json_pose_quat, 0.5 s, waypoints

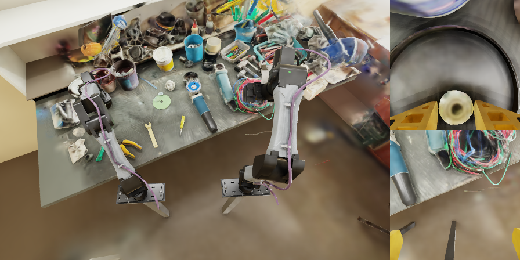R 269 -277 308, 44 1 -90, -1 -100 -2, 93. L 497 478 18, 32 23 -92, 59 -81 1, 28. Camera -197 -13 925, 48 -1 -88, -6 -100 -2
{"right": {"position": [0.269, -0.277, 0.308], "rotation": [0.008, -0.974, 0.009, -0.228], "gripper": 0.093}, "left": {"position": [0.497, 0.478, 0.018], "rotation": [0.059, -0.931, -0.305, -0.192], "gripper": 0.028}}

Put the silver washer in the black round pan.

{"left": {"position": [0.508, 0.488, 0.033], "rotation": [0.071, -0.922, -0.308, -0.221], "gripper": 0.000}}
